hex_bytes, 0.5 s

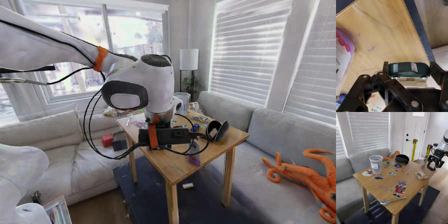R -38 339 460, -3 95 32, -99 1 -11, 73. Camera 402, -1 39 92, 100 2 0

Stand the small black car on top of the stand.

6AB84A7FF809C90850A0B
